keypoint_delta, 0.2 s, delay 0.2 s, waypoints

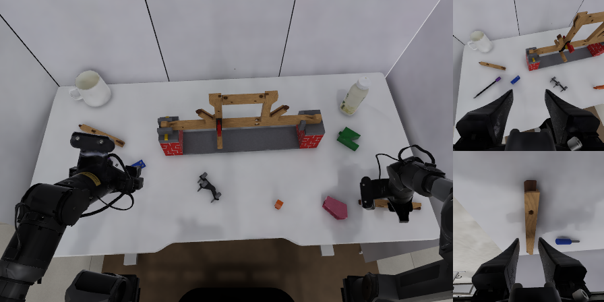R 457 793 229, 35 94 -4, 9 1 100, 34. L -238 585 247, 11 79 60, 98 0 -18, 59. Camera 834, -2 90 44, 100 2 0

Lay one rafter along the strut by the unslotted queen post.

R508514501500501507500499497 L500501501504499500495499500
